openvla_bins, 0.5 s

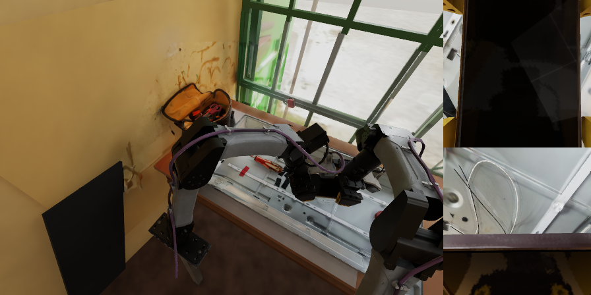R 381 133 684, -16 64 75, -11 74 -66, 92. L 277 118 681, 49 61 63, -8 75 -66, 89. Camera 722, 0 -66 -75

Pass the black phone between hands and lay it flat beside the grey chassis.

128 129 126 126 128 128 127 128 127 128 128 128 128 134
